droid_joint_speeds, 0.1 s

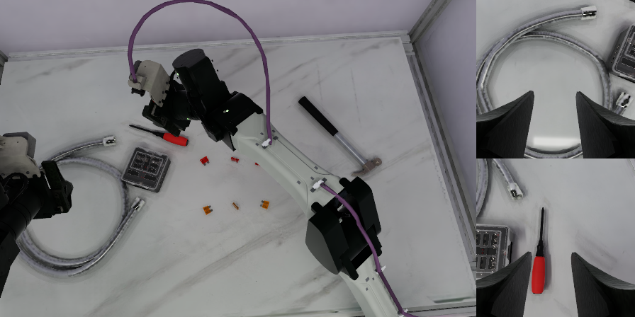R joints 35 142 129 -20 -27 -23, 500 125 117, 35 80 -49, 93 -35 9, 46. L joints 5 72 48 -18 4 3, 344 328 129, 75 0 -66, 1 -100 1, 49. Camera 142 -10 763, 34 -4 -94, -8 -100 1

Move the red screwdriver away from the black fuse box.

[-0.01, 0.03, -0.04, 0.01, 0.00, 0.01, 0.46, 0.00, 0.00, 0.00, 0.00, 0.00, 0.00, 0.41]
